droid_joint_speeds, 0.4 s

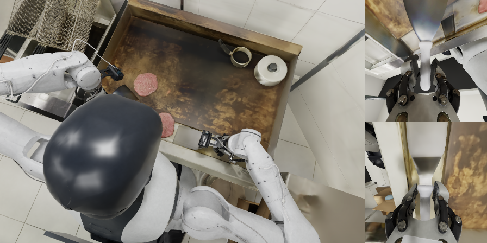R joints 49 1 -54 -131 -19 -47 59, 256 -258 48, -1 35 -94, 100 -1 -1, 38. L joints -78 -40 69 -128 -38 14 -68, 272 271 167, -8 4 -100, -47 -88 0, 31. Camera 96 -147 1029, 22 7 -97, 32 -95 0

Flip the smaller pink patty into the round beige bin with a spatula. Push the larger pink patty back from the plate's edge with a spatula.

[-0.11, -0.20, -0.10, 0.01, -0.21, 0.20, -0.44, 1.00, 0.25, -0.05, -0.09, 0.21, 0.10, -0.21, 0.21, 1.00]
